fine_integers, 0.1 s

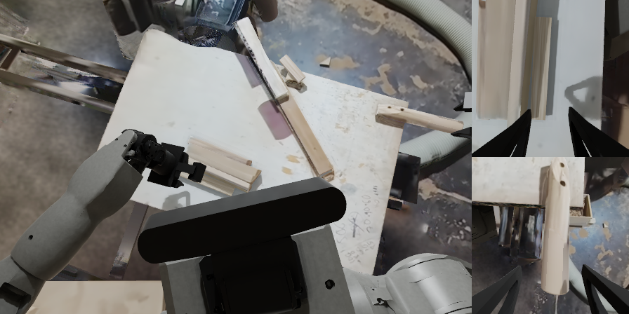R 338 -638 75, 24 46 -86, 89 -45 1, 69. L 364 105 74, -18 -29 -94, -85 52 0, 44. Camera 112 9 1115, 25 -5 -97, -23 -97 -1
33797,-63833,7528,-23741,-14583,-6660,6906,36391,10538,7448,13857,-24626,2427,4361

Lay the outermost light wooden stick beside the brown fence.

33833,-64589,7718,-23665,-14747,-6511,7044,36622,10242,7558,13538,-24810,2364,4414
